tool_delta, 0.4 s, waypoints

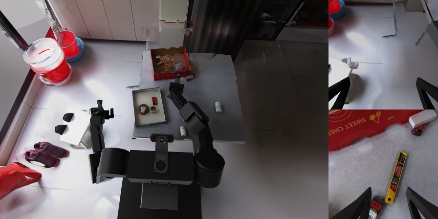R 113 1202 825, 14 80 58, 97 0 -24, 50. L -394 1155 609, 0 62 78, 100 3 -2, 99. Camera 1255, 1 88 47, 100 -1 0

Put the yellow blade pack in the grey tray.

R521511501496503506499 L500500500500500500499
